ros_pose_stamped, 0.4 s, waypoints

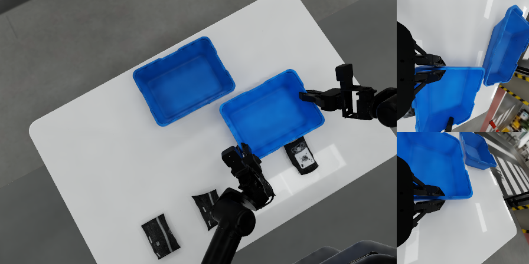R 450 -379 47, 57 30 -77, -1 -93 -37, 11. L 390 -81 59, 55 -30 -78, 0 -93 36, 12. Camera 365 109 1167, 13 -7 -99, -48 -87 0
right_pose: {position: {x: 0.4503, y: -0.3793, z: 0.0471}, orientation: {x: -0.939, y: 0.062, z: -0.290, w: 0.176}}
right_gripper: {position: 0.0114}
left_pose: {position: {x: 0.3895, y: -0.0809, z: 0.0592}, orientation: {x: 0.942, y: 0.052, z: 0.284, w: 0.173}}
left_gripper: {position: 0.0118}

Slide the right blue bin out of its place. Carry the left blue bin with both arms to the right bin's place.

right_pose: {position: {x: 0.4489, y: -0.3803, z: 0.0453}, orientation: {x: -0.940, y: 0.061, z: -0.287, w: 0.174}}
right_gripper: {position: 0.0000}
left_pose: {position: {x: 0.3890, y: -0.0830, z: 0.0587}, orientation: {x: 0.940, y: 0.054, z: 0.287, w: 0.176}}
left_gripper: {position: 0.0509}
